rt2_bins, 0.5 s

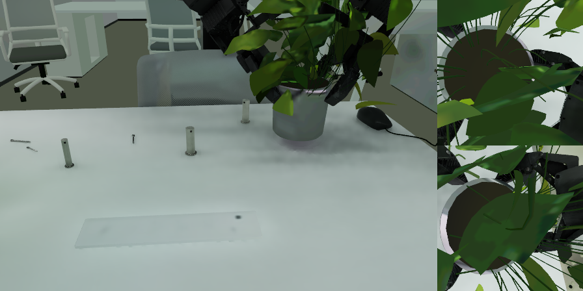R 575 93 104, 22 61 -76, 94 -34 -1, 104. L 585 155 103, 3 -51 -86, -100 -6 1, 107. Camera 1388 -133 383, -90 7 -43, 8 100 0

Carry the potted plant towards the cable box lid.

0 134 77 127 125 128 150 35 127 77 129 123 128 148 31
